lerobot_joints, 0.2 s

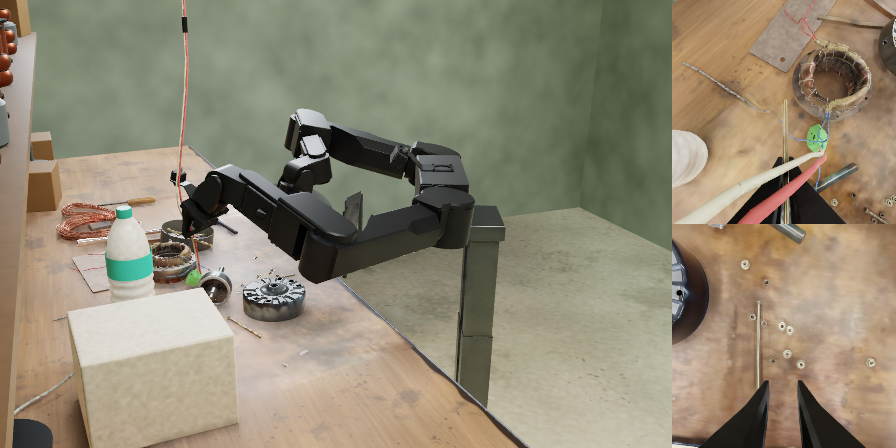R joints -104 6 91 -109 -111 -67 58, 502 88 88, 31 22 -92, 59 -81 1, 21. L joints 97 -50 -81 91 89 18 -67, 678 244 163, 57 -23 -79, -40 -92 -2, 5. Torso joints 40. Base. Camera 246 1789 756, 6 -94 -34, -100 -7 0
{"right_j1.pos": -103.5, "right_j2.pos": 5.5, "right_j3.pos": 91.2, "right_j4.pos": -109.5, "right_j5.pos": -111.5, "right_j6.pos": -67.1, "right_j7.pos": 57.9, "right_grip.pos": 21, "left_j1.pos": 96.7, "left_j2.pos": -49.7, "left_j3.pos": -80.6, "left_j4.pos": 91.3, "left_j5.pos": 88.7, "left_j6.pos": 18.1, "left_j7.pos": -67.2, "left_grip.pos": 5, "t1.pos": 40.0, "forward.pos": 0.0, "left.pos": 0.0, "turn_left.pos": 0.0}

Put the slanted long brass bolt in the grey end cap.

{"right_j1.pos": -100.7, "right_j2.pos": 0.5, "right_j3.pos": 91.2, "right_j4.pos": -105.3, "right_j5.pos": -107.5, "right_j6.pos": -67.7, "right_j7.pos": 57.2, "right_grip.pos": 23, "left_j1.pos": 96.6, "left_j2.pos": -52.5, "left_j3.pos": -80.4, "left_j4.pos": 89.2, "left_j5.pos": 89.2, "left_j6.pos": 13.2, "left_j7.pos": -67.2, "left_grip.pos": 0, "t1.pos": 40.0, "forward.pos": 0.0, "left.pos": 0.0, "turn_left.pos": 0.0}
